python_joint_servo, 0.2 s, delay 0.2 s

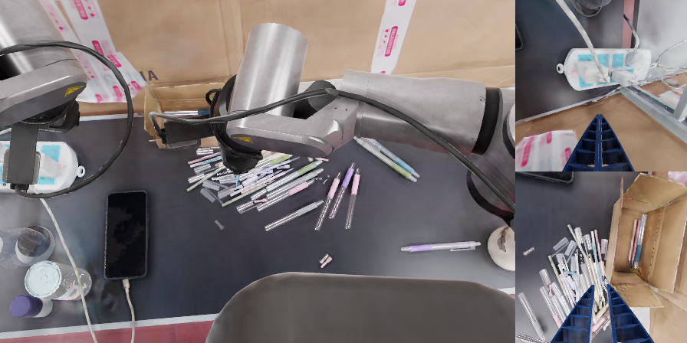R joints -93 -29 80 -86 100 -67 66, 402 78 108, 15 22 -96, 95 23 20, 16. L joints -101 76 -102 -103 -97 -83 35, 395 387 162, 4 44 -90, -10 89 44, 0. Camera 131 22 797, 30 1 -95, 4 -100 0
right.servo_j([-1.621, -0.502, 1.388, -1.493, 1.749, -1.165, 1.157])
right.gripper.move(0.016)
left.servo_j([-1.760, 1.325, -1.781, -1.797, -1.688, -1.449, 0.608])
left.gripper.move(0.000)

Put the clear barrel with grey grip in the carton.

right.servo_j([-1.558, -0.670, 1.449, -1.805, 1.732, -1.295, 1.084])
right.gripper.move(0.015)
